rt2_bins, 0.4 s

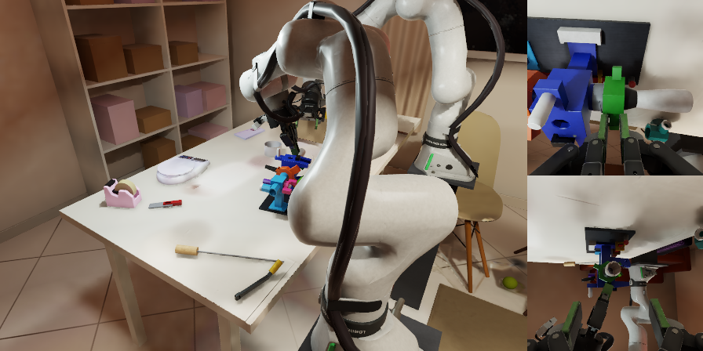R 473 -246 162, -32 80 -51, -92 -39 -4, 71. L 412 -40 147, -37 -6 -93, 26 -96 -4, 11. Camera -104 936 642, 49 -73 -48, -83 -55 -1

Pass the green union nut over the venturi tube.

0 128 128 128 128 128 128 46 134 130 126 120 161 127 255
